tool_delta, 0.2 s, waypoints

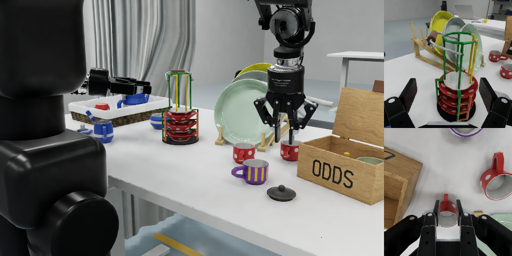R 207 237 808, 8 98 16, -87 -1 50, 28. L -114 156 1020, 98 13 15, 15 0 -99, 85. Camera 304, 0 26 97, 100 0 0

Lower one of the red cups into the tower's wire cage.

R503496504501501500502 L502483481501499501499
